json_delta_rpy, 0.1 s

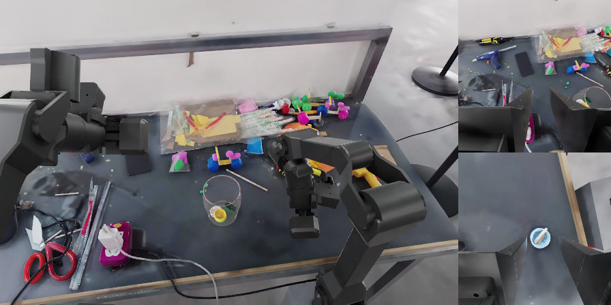R 198 -232 33, -28 -21 -94, -93 29 21, 43. L 294 181 295, 65 -11 -76, -16 -99 1, 22. Camera -132 3 699, 66 -9 -74, -13 -99 0

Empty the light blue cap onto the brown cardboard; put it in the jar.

{"right": {"position": {"x": 0.2, "y": -0.5, "z": -0.7}, "rotation": {"roll": 4.7, "pitch": 2.2, "yaw": 12.7}, "grip": 0.51}}
